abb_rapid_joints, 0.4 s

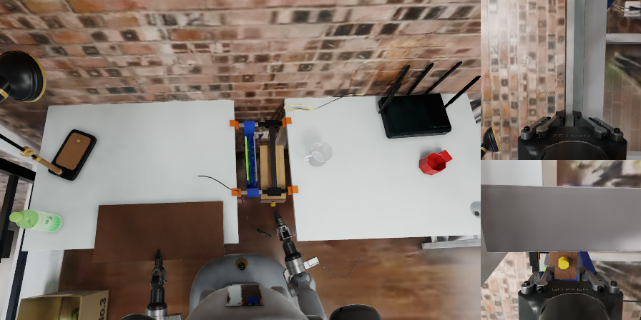R joints 85 -85 -154 65 81 -8 -54, 328 -154 -90, 96 28 0, 0 -1 -100, 35. L joints -54 76 151 -88 73 3 -60, 192 304 6, 100 0 0, 0 0 -100, 12. Camera 168 5 1148, 31 -1 -95, -4 -100 0
T_ROB_R: MoveAbsJ [85.4,-85.2,-154.0,65.0,80.6,-7.8,-54.4], vmax, fine, tool0;
T_ROB_R: g_MoveTo 34.6;
T_ROB_L: MoveAbsJ [-54.1,76.3,151.2,-87.7,73.5,2.9,-60.2], vmax, fine, tool0;
T_ROB_L: g_MoveTo 12.0;

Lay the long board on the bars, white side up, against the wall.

T_ROB_R: g_MoveTo 34.0;
T_ROB_L: MoveAbsJ [-47.2,75.3,149.6,-97.9,72.8,4.1,-56.6], vmax, fine, tool0;
T_ROB_L: g_MoveTo 0.0;
